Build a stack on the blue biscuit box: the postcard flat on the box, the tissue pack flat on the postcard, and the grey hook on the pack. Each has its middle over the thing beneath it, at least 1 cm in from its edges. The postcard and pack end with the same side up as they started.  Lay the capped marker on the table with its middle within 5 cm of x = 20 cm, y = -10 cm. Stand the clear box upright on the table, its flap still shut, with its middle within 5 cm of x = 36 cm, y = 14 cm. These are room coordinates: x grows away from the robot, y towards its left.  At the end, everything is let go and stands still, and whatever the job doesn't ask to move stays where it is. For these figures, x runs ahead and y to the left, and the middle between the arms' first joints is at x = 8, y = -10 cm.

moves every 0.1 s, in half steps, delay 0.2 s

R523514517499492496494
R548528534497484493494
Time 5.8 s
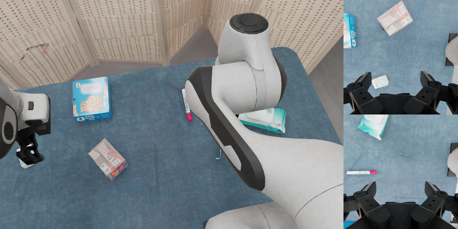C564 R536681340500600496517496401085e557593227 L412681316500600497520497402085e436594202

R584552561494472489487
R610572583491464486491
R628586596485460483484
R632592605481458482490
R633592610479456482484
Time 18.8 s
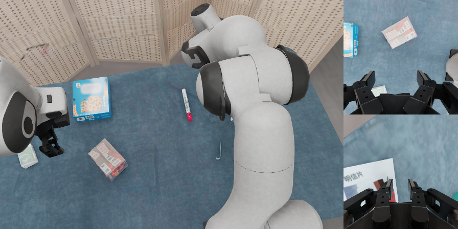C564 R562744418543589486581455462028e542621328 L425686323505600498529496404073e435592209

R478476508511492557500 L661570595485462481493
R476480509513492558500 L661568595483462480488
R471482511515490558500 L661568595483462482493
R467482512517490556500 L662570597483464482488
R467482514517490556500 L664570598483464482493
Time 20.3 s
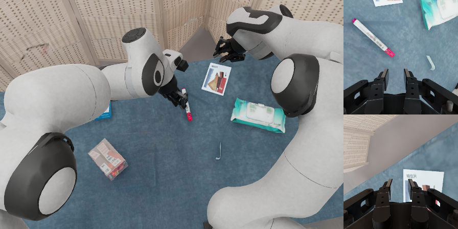C564 R549735430449584516579554471028e577618321 L511719367538591487574461445028e441603283

R478500516507494514500 L660570597476468485500
R479496512504494509500 L645568592478472486500
R482496511505494507500 L618556576482478488500
R484496509505494507500 L594546563483482491500
R489500506503494505500 L566532546487486493500
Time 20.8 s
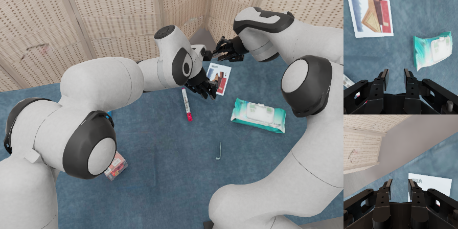C564 R548735432441578520574562474028e582622321 L538730381549586485579449465028e450623300

R493502503 L546520536489490496500
R496504501 L530512522492494498500
L518506514494496499500
L513506509
L507506504
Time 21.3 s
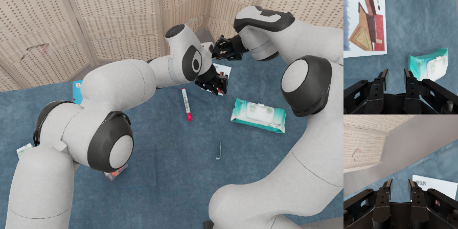C564 R546735433438576520573565477028e582623322 L548735388553583484579445473028e456635306

L506506501
R502500498 L506506499
R505500497 L506506499
R503498496 L506506499
R503498496 L504504501
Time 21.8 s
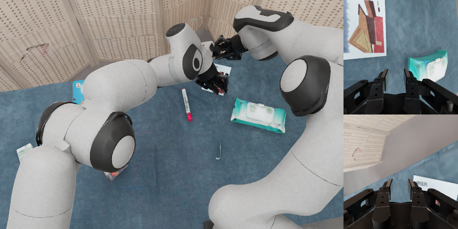C564 R545735434438576520573565478028e582623323 L549735389553583483579444474028e456637306

R500498498
R500496498
R500496498
R500496498
R500496498
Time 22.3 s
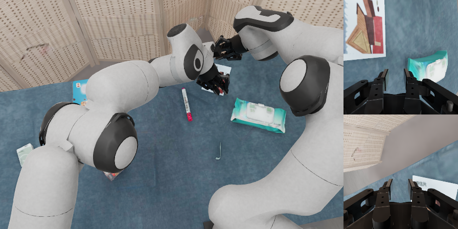C564 R546735434438576519573565478028e582623323 L550736389553583483579444475028e457638306

R500496498
hold
hold
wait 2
R501502496
R501502496
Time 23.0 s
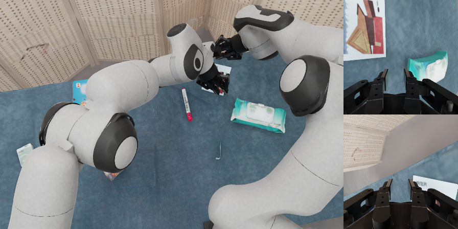C564 R546735434439577519573564478028e582623322 L550736389553583483579444475028e457638306

R499502496
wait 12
R508516522
R516530542500504500500
R519542551 L497520495500504500500
R515552558 L495542495500508500500
R509560549 L494554497500508500500
R503562535 L498560502502506498500
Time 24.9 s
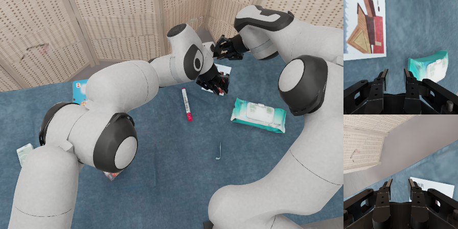C564 R548736435440577520573564476028e582624323 L549736388553583482579444475028e457638307

R509558526 L494554509
R515550519 L491546515
R525544517 L485536524
R532540514 L480532527507500497500
R526532515504496499500 L487524526507500497500
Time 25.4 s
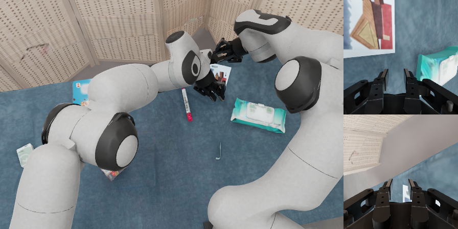C564 R549744437439577520572564474028e583630327 L547744386552583479579444474028e457641308

R519524518506496499500 L496518522506500499500
R511518518506496499500 L505512517506500499500
R511518518506496499500 L509510516506502499500
R511518518506496499500 L509510514506502499500
R509518518506496499500 L509510514506502499500
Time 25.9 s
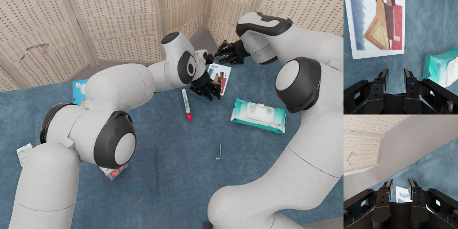C564 R551746437439577520572564473028e583631327 L544747388552583479579444474028e456642309

R509518518506496501500 L509510514
R507518518 L509510514
R505516515 L508508512
R504514513 L505508507
R502510513 L503508505
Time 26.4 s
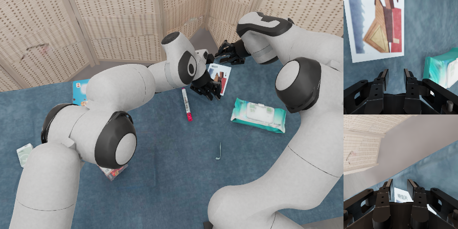C564 R552747437440577520573564475028e584632327 L544747389553583481578444473028e456643309

R502506511 L502508502
R500504508 L502508502
R501502506 L502508500
R501502506 L502508500
R499502504 L500506500
